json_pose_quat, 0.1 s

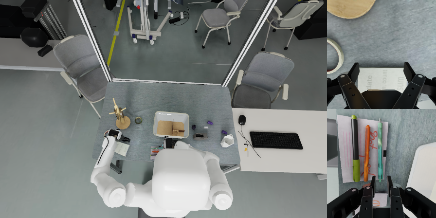R 330 -15 65, 18 5 -98, 98 8 19, 26. L 390 326 40, 13 -4 -99, -29 -96 0, 85. Camera -19 35 1291, 48 -2 -88, 0 -100 2
{"right": {"position": [0.330, -0.015, 0.065], "rotation": [0.051, 0.675, 0.732, 0.081], "gripper": 0.026}, "left": {"position": [0.390, 0.326, 0.040], "rotation": [0.010, 0.987, -0.146, 0.070], "gripper": 0.085}}

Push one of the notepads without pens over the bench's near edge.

{"left": {"position": [0.391, 0.327, 0.017], "rotation": [0.009, 0.987, -0.145, 0.071], "gripper": 0.084}}
